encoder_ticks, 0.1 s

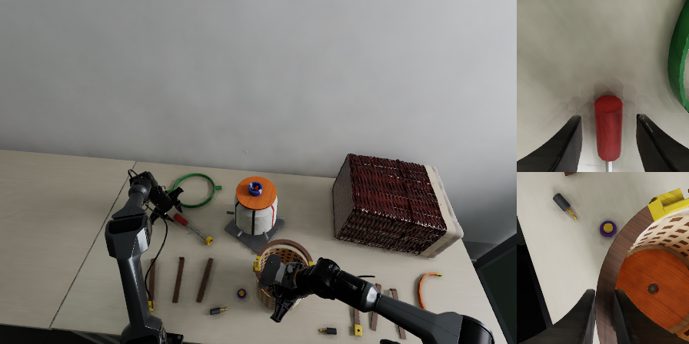R joints 59 80 -55 8 46 -14, 142 -16 185, 14 41 -90, 93 -38 -3, 13. L joints 16 135 -103 -19 67 -31, 451 369 35, 6 -28 -96, 83 -53 20, 39. Camera -111 36 962, 66 2 -75, 6 -100 3
2724,2957,1424,2143,2570,1891,13,2229,3588,872,1833,2814,1692,39

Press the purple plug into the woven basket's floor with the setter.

2725,2959,1431,2144,2558,1887,0,2229,3588,872,1833,2814,1692,40
